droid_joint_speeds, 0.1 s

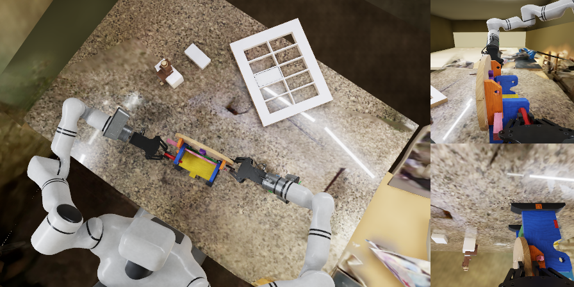R joints 48 65 -137 -59 -24 -74 260, 360 -84 143, -3 88 -48, -100 -4 -2, 19. L joints -16 -90 80 71 66 99 269, 282 122 130, 3 -95 -30, -100 -4 0, 14. Camera 292 -54 1163, 10 5 -99, 48 -88 1

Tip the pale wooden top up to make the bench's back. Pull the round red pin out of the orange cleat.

[0.00, 0.00, 0.00, 0.00, 0.00, 0.00, 0.00, 0.69, 0.00, -0.01, 0.00, 0.00, 0.00, 0.00, 0.00, 1.00]
